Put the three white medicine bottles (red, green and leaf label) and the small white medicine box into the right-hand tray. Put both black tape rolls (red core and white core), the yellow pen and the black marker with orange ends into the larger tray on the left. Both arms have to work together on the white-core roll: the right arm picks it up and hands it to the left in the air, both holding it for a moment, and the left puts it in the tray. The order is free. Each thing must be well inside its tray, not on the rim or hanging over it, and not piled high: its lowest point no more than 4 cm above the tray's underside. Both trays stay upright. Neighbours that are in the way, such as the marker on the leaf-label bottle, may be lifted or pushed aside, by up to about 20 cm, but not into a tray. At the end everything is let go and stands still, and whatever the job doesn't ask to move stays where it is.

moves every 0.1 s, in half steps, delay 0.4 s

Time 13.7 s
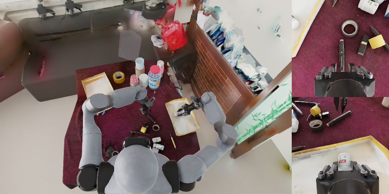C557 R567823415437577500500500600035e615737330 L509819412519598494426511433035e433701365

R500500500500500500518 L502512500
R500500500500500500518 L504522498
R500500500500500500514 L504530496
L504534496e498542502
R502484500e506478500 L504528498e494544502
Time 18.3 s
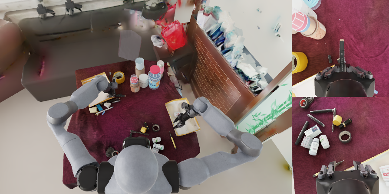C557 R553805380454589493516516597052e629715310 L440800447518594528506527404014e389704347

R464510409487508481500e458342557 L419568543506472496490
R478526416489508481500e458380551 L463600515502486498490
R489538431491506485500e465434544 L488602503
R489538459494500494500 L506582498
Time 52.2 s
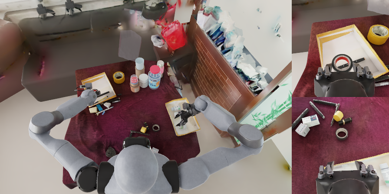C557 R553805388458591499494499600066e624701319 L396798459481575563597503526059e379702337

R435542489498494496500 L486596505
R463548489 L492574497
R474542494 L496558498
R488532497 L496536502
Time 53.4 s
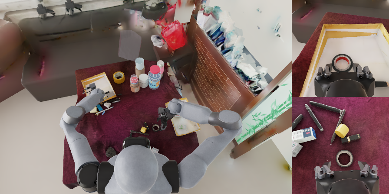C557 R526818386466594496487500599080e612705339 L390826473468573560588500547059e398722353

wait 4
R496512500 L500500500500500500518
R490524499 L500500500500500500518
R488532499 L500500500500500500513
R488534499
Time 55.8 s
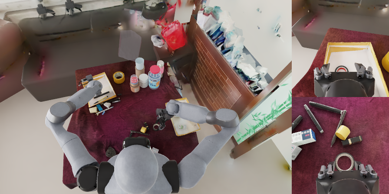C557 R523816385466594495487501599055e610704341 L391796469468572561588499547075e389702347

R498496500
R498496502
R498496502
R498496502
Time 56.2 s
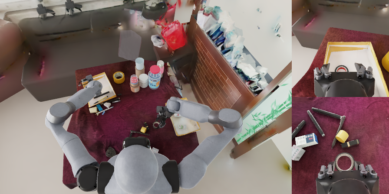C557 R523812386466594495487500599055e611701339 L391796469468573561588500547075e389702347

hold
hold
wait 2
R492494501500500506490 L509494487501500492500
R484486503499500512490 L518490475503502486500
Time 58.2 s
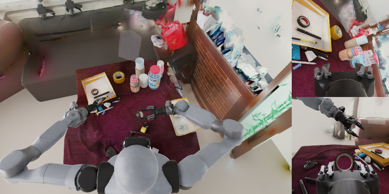C557 R489777392404527501499496600055e617721332 L429775417549547574552417518075e356710285

R465462514498504532490 L574474409507512452505
R471472510498502526490 L577478433507510460505
R481480509499502516490 L574486477504508476500
R488492503499502510490e489540491 L561498512499504490500
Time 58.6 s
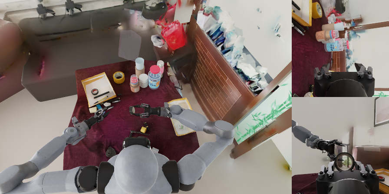C557 R476763395401488504505498600055e611734337 L446764392571510570510401504075e355712272

R496494504e495536486 L541496523
L525500516
L509502509
L502500504
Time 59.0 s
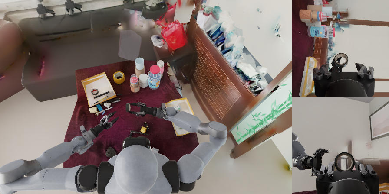C557 R471759396403476505506499600055e606741338 L459761385574494567491400501080e355712278

hold
hold
hold
hold
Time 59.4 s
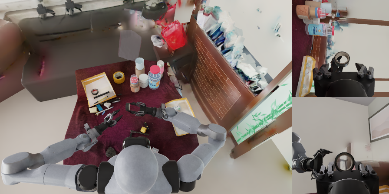C557 R471758397404474506507499600055e606745337 L463761388575493566490401501080e356711287

L509500511
L519498521502500504500
L532496528
L536494535502500504500
L536496529
L530494524
L523498520
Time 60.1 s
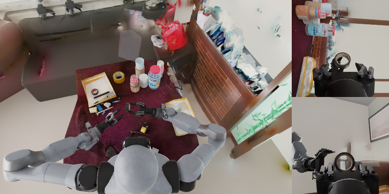C557 R471759396404474506506499600055e606745337 L466761391575494566491400501080e356711291

L517500515
L507502509500500502461e502508504
L502500502500500502461e498508494
L498500500500500500473
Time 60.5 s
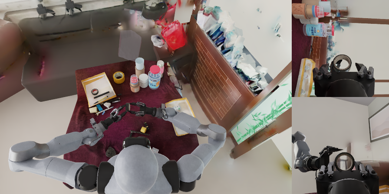C557 R471759396404474506506499600055e606745337 L473760397575495566493400500080e358711300

L500500498500500500487
L500500498500500500487
L500500498500500500487
hold
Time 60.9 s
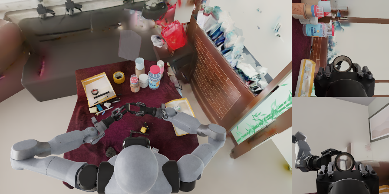C557 R471759396404474506506499600055e606745337 L474760398575495566494400500056e358712302

hold
R500500500500500500524
R502500500500500500524
R502500500500500500518
R500498500500500500505
R518504499e507518480
R534508498e514522469
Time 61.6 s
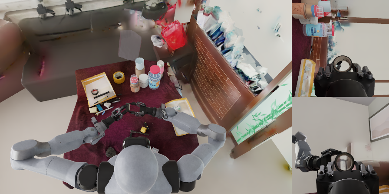C557 R471759396404474506506499600074e606746336 L474760398575495566494400500056e358712302

R572522497498502498500 L489506515502500506490
R599532493498502494500 L478512529503502514490
R594546472492506471500 L451520565510500533490
R574554449487508453500e578440409 L431528593515500547490
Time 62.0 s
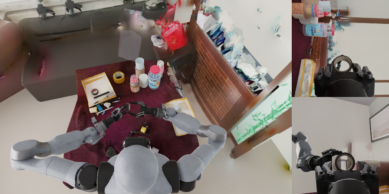C557 R474759396404474505506499600078e609746333 L474760398575495566494400500056e358712302

R549542427488504447494e570434409 L414530612516500553490
R531538426488504445494 L411534620516500557490
R525534424488504443493 L409534624518498559490e515488541
R523536423488506443500 L409532622518500559490e519490549
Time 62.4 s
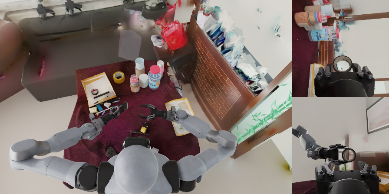C557 R493770391401495510510503599078e619739321 L466766408575509565516401495056e359710303

R523536421488506443495 L409534620516500557490
R523536421488504443500 L409534620516500557490
R525536424488504443495 L409536620516500557490
R525536428488504443500 L408538618516500559490
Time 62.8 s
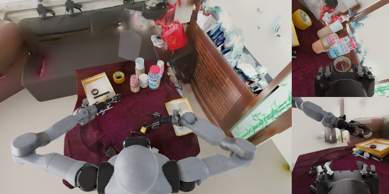C557 R500780379407533514518508598071e629728307 L451774428568531566552416485056e361707309

R525536428488504443495 L408538618516500559490
R523538425486504443500 L408536618516498559490
R554560420483508427494e379218658 L408544616516498559490
R590576412482512407500e324212670 L410550612514500557490
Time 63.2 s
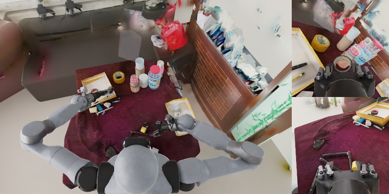C557 R509791363436576513529508595065e629717307 L431784455549551570584452475056e370704325

R620582422487516401495e291252652 L428576583511500543490
R621574434490514407500e275318629 L446598558508498529490
R581570456494506437500e317408596 L470614522501498514490
R536568478498500470500e375480570 L487604507
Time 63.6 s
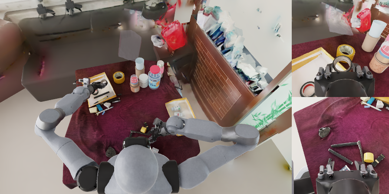C557 R504796349456590504530511595059e615695327 L414793478526559576596495471056e382706341

R515550491497502488500 L492578503
R508532495 L496560502
R502514500e459480507 L498536506
R502506498e450462499 L500526504
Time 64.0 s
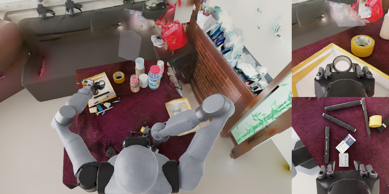C557 R519811340498600501539500592057e585670347 L407813485519559578596508471056e393717350

R506500504 L498510504
R506500502
L502496504
L502496504
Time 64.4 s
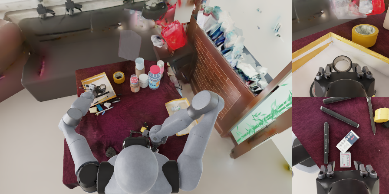C557 R519815339500600499539501592057e577670351 L407823485518559578596508472056e397725352

L502498502
hold
hold
hold
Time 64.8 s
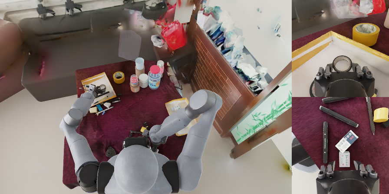C557 R520815340500600500539500592057e574668351 L407824485518559579596508472056e397727352

R500514500 L500498500500500500518
R498528500 L500498500500500500518
R498538500 L502498500500500500514
R500540500e474526522
R500534498e479520519 L498486496
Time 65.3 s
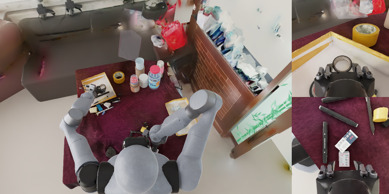C557 R520815340500600500540500592057e573668352 L407824485518559579596508472057e397727352

R502526498 L497474492
R500514498500500502466 L495444486e474436492
R498506500502500500466 L497424480e465420484
R498502498500500500477 L497410482
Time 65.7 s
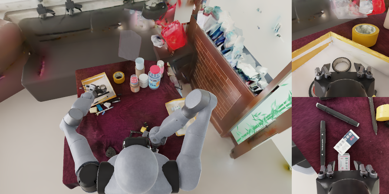C557 R519823340500600500540500592057e570673356 L407823485518559579596508472072e396724351

R498502496500498500490 L499414482
R498502496500500502490 L503428484
R498502496500500502490 L503440488
R498482496 L501464490
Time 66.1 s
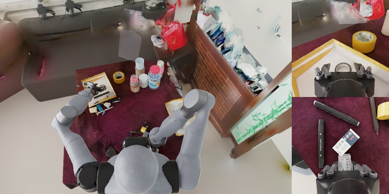C557 R520824341500600501540499592034e569675357 L405808482518559579596508473072e391713349

R498464496 L500476494
R498440500 L500492496
R498428500 L498500498
R496444502 L498504498
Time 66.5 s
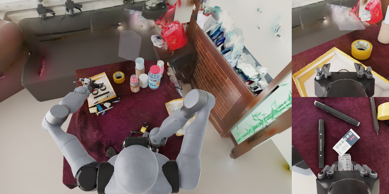C557 R520823340500600500540500592034e570673355 L406795480518559579596508472072e386704344

R496464502e484452471 L498504498
R498484500e477468484 L498504498
R504494502 L498504498
hold
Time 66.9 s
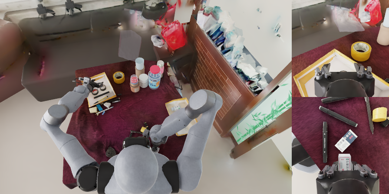C557 R520813340500600500540500592034e572665350 L406794480518559579596508472072e385702344

hold
hold
hold
R513498513500502500490
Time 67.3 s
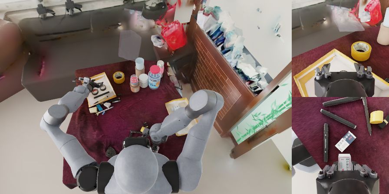C557 R519810340499600501540500592034e572660346 L406794480518559579596508472072e385702344

R524496526500504500490
R554494560500510500490e526478470
R579490582500514500490e535472458
R599486605504518498490
R603486607504520498490
R605488611504520500490e526490472
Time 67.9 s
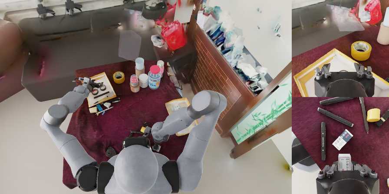C557 R523809343499600499541501591034e575659344 L406795480518559579596508472072e385702344

R605486611504518500490e507488482
R610484614504518498490
R606486614502520500490
R609488612502520500490e495512516
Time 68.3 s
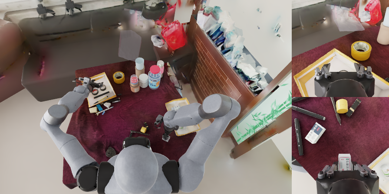C557 R544807364498600499552502585034e584656336 L406795480518559579596508472072e385702344

R609488610504518498490e486514525
R607502606504516496490
R599520599502516498490
R564556561500510498490
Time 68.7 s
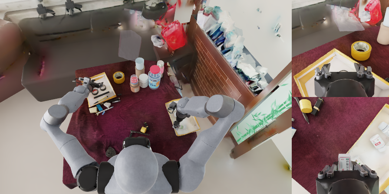C557 R565804385497600500563502578034e586657336 L406795480518559579596508472072e385702344

R530584528
R504580502
R500560500
R500538504
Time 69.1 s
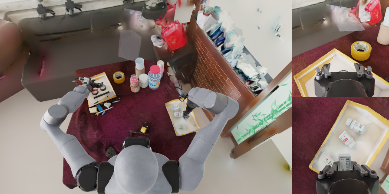C557 R581806402498600502569500572034e585663342 L406795480518559579596508472072e385702344

R500530502
R500514504502502502518
R498506502502502502518
R498502502500500500514e490498505
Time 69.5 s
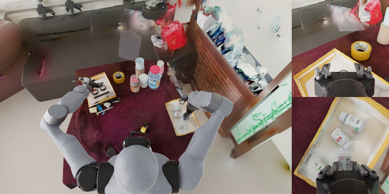C557 R584820404499600501570500571034e586673348 L406795480518559579596508472072e385702344

Re488498505
hold
hold
hold
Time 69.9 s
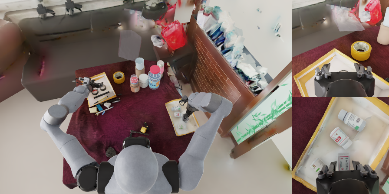C557 R583823404498600502571500571050e586675349 L406795480518559579596508472072e385702344

hold
hold
R500484500
R500468500
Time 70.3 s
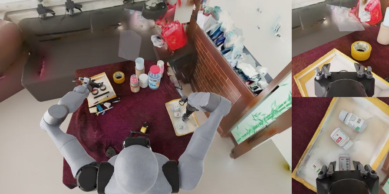C557 R583823404498600502570500571051e585674349 L406795480518559579596508472072e385702344

R502438502
R500420500
R500420502
R500432500
R500456498
R500472498
